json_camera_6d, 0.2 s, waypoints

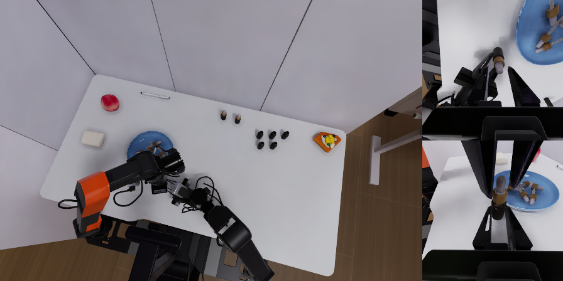R -176 168 953, -87 -37 33, 46 -85 27, 22. L -179 151 908, 0 30 95, -14 -94 30, 34. Camera 1021, 0 -31 -95
{"right": {"position": [-0.176, 0.168, 0.953], "rotation": [-0.176, -0.385, -0.906, 0.458, -0.847, 0.270], "gripper": 0.022}, "left": {"position": [-0.179, 0.151, 0.908], "rotation": [-0.991, 0.129, -0.045, -0.136, -0.944, 0.302], "gripper": 0.034}}

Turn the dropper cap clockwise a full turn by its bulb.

{"right": {"position": [-0.175, 0.168, 0.955], "rotation": [-0.177, -0.385, -0.906, 0.465, -0.844, 0.268], "gripper": 0.000}, "left": {"position": [-0.178, 0.151, 0.905], "rotation": [-0.991, 0.132, -0.036, -0.137, -0.943, 0.302], "gripper": 0.034}}
